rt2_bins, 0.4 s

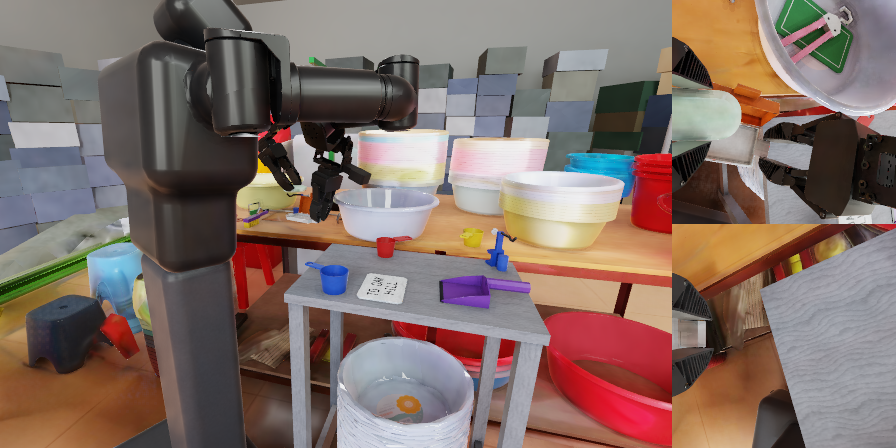R 382 24 98, -5 26 -97, -98 -18 0, 24. L 378 138 181, 30 -48 -83, -91 -40 -10, 45. Camera -275 -706 360, 68 68 -28, 71 -71 0

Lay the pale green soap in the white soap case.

0 128 128 128 128 128 128 255 121 114 123 133 127 111 255
